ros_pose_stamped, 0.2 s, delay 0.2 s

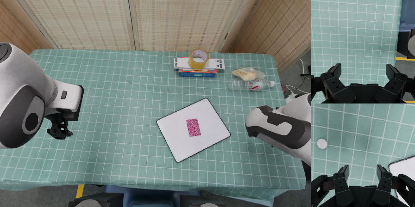R 351 -461 96, 0 -1 -100, -14 99 -1, 54. L 327 253 300, -2 1 -100, -100 1 2, 85. Camera 153 -25 863, 39 1 -92, 3 -100 0
right_pose: {position: {x: 0.3510, y: -0.4606, z: 0.0957}, orientation: {x: 0.068, y: -0.998, z: 0.006, w: 0.001}}
right_gripper: {position: 0.0536}
left_pose: {position: {x: 0.3271, y: 0.2526, z: 0.2998}, orientation: {x: 0.705, y: -0.709, z: -0.009, w: 0.002}}
left_gripper: {position: 0.0850}

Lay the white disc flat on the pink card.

right_pose: {position: {x: 0.3256, y: -0.5729, z: 0.0670}, orientation: {x: 0.078, y: -0.997, z: -0.001, w: 0.002}}
